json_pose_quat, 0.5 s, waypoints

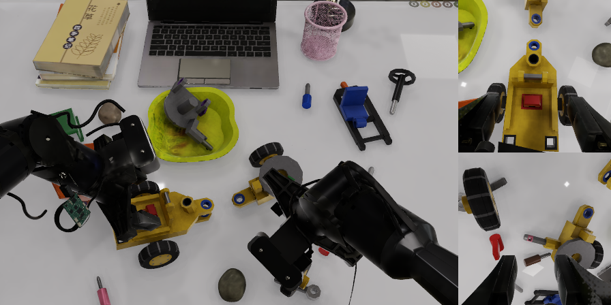R 302 -145 110, 35 3 -94, 67 69 27, 35. L 338 85 119, 16 -45 -88, -95 -33 0, 63. Camera 6 -37 726, 56 -1 -83, -1 -100 0
{"right": {"position": [0.302, -0.145, 0.110], "rotation": [0.157, 0.383, 0.906, 0.082], "gripper": 0.035}, "left": {"position": [0.338, 0.085, 0.119], "rotation": [0.142, 0.789, -0.563, 0.201], "gripper": 0.063}}

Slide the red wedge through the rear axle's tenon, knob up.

{"right": {"position": [0.292, -0.178, 0.090], "rotation": [0.134, 0.348, 0.928, -0.010], "gripper": 0.034}}
